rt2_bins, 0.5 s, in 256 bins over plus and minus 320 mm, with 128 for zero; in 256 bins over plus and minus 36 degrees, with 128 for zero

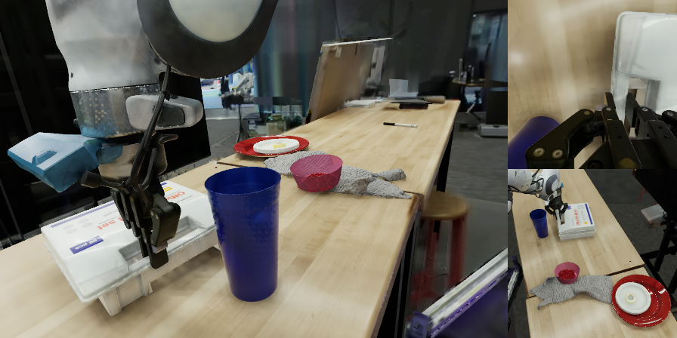R 288 546 50, 0 0 -100, 96 28 0, 19. Camera -65 588 268, 82 -47 -32, -52 -85 -8

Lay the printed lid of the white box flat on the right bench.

0 129 126 147 127 128 123 255
